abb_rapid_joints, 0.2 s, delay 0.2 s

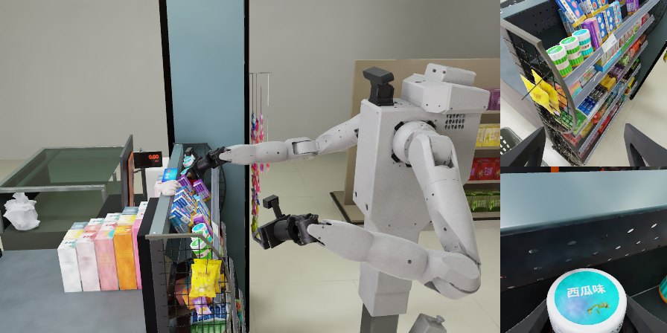R joints -44 -45 40 74 -71 -35 -46, 818 -476 91, 73 -43 -54, -39 -90 19, 53. L joints 8 53 5 -104 33 38 60, 579 341 199, 47 -76 -44, -83 -55 7, 65. Torso joints -63. Base. Camera 765 1515 846, -12 -93 -34, -99 12 0
T_ROB_R: MoveAbsJ [-44.4,-44.7,40.4,73.8,-71.5,-35.1,-46.1], vmax, fine, tool0;
T_ROB_R: g_MoveTo 52.8;
T_ROB_L: MoveAbsJ [7.5,53.1,5.5,-103.6,33.3,38.3,60.4], vmax, fine, tool0;
T_ROB_L: g_MoveTo 64.9;
Set_torso [-63.3];
Set_base [0.0,0.0,0.0];

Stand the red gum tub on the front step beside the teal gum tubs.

T_ROB_R: MoveAbsJ [-42.9,-45.6,39.8,76.7,-71.0,-30.7,-46.1], vmax, fine, tool0;
T_ROB_R: g_MoveTo 40.9;
T_ROB_L: MoveAbsJ [19.5,53.6,-6.5,-99.0,32.8,41.4,60.9], vmax, fine, tool0;
T_ROB_L: g_MoveTo 66.0;
